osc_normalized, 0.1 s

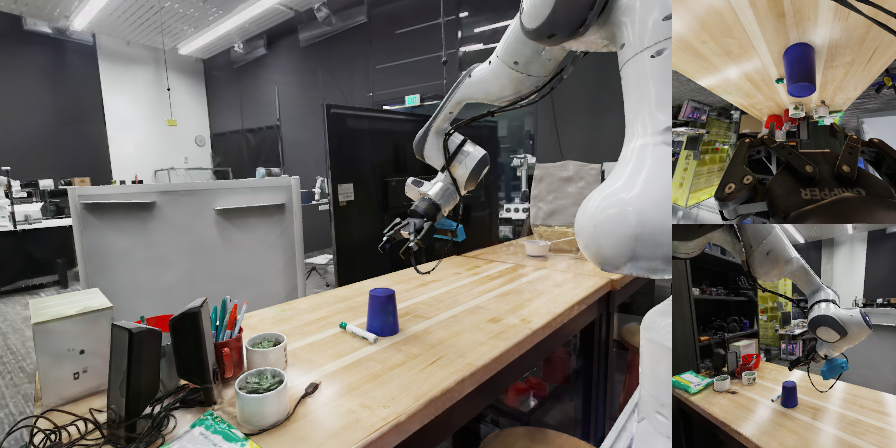R 536 -101 182, 20 74 -64, -97 26 0, 87. Camera -26 547 358, 76 -64 -12, -65 -76 -4

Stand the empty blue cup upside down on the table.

done
